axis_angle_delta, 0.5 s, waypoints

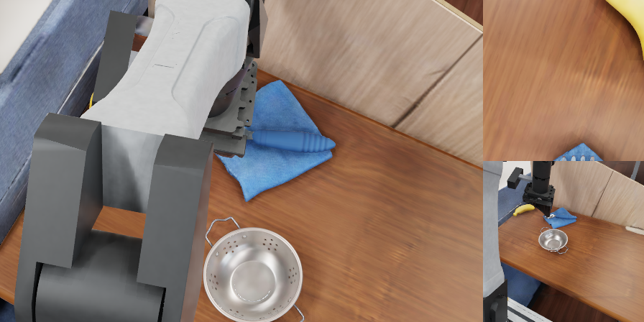R 413 126 53, 6 26 -96, 92 37 16, 46. Camera 45 -93 779, 41 23 -88, 49 -87 0

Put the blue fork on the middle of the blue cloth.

position: -1.9 -0.7 4.8; rotation: 0.13 -0.99 -0.07 2.1; gripper: 4.4
